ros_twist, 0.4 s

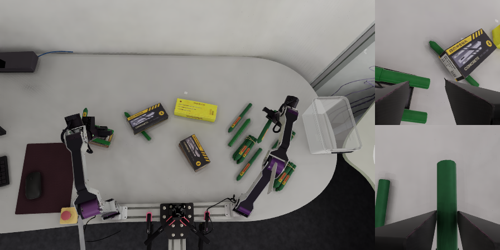R 455 -509 84, 29 -5 -96, -57 -81 -13, 24. L 369 344 192, 50 -21 -84, -8 -98 20, 40. Camera -7 14 1301, 33 -6 -94, -2 -100 5

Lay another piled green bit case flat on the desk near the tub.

right_twist: {linear: {x: 0.001, y: -0.119, z: -0.055}, angular: {x: -0.22, y: 0.08, z: -0.16}}
right_gripper: {position: 0.000}
left_twist: {linear: {x: -0.005, y: 0.144, z: -0.003}, angular: {x: 0.26, y: -0.06, z: 0.01}}
left_gripper: {position: 0.041}
